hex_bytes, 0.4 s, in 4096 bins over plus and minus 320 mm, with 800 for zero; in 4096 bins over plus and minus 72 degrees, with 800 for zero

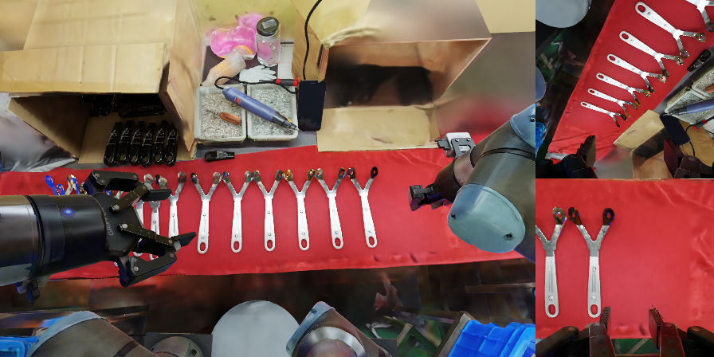R 340 612 182, 0 100 0, 100 0 4, 41. L -133 392 101, 53 78 32, -52 0 85, 71. Camera 788, -1 93 37, 100 1 0

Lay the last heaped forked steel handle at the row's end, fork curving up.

done
